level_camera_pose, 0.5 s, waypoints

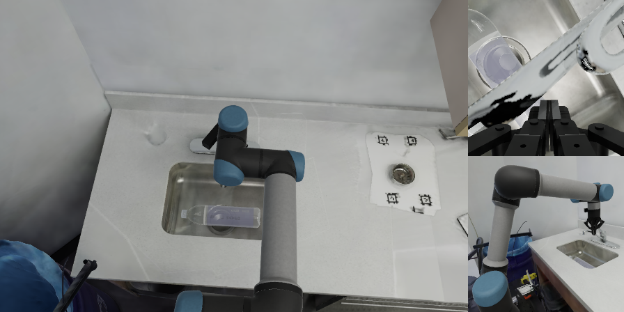R 2 1122 522, 0 100 -1, 58 1 82, 1. Camera 1252, 0 89 45, 100 0 0
R500780381500600499558501582001

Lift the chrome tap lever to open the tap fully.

R503778385500600499557500582000
